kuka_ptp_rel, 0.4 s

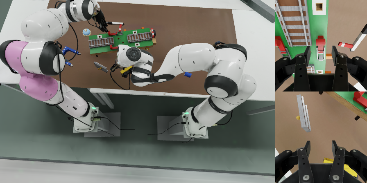R joints 46 8 18 -128 -22 163 32, 275 183 107, 26 41 -88, 79 -61 -5, 49. L joints -40 -4 25 -125 -15 128 -105, 538 267 151, 6 -26 -96, 98 21 1, 46. Camera -195 18 1042, 30 1 -95, 5 -100 1

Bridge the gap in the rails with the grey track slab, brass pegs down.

R: PTP_REL {A1 0.86, A2 3.78, A3 0.37, A4 3.72, A5 -1.73, A6 0.11, A7 -2.13}
R: GRIP(49.2)
L: PTP_REL {A1 -0.06, A2 0.00, A3 0.11, A4 0.01, A5 -0.03, A6 0.00, A7 0.07}
L: GRIP(46.2)
